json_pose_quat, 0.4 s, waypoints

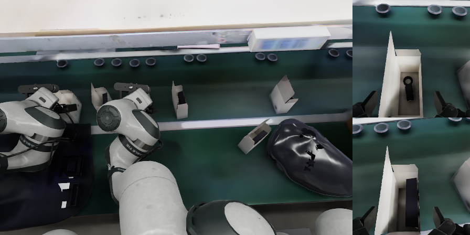R 567 163 92, 57 -11 -81, -17 -99 1, 89. L 581 488 94, 58 0 -81, 1 -100 1, 89. Camera 121 39 852, 45 -3 -89, -6 -100 0
{"right": {"position": [0.567, 0.163, 0.092], "rotation": [0.030, 0.949, -0.081, 0.303], "gripper": 0.089}, "left": {"position": [0.581, 0.488, 0.094], "rotation": [0.001, 0.952, 0.006, 0.306], "gripper": 0.089}}

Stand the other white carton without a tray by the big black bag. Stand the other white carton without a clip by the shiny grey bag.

{"right": {"position": [0.568, 0.165, 0.093], "rotation": [0.026, 0.949, -0.078, 0.304]}, "left": {"position": [0.582, 0.489, 0.093], "rotation": [0.001, 0.952, 0.007, 0.307]}}
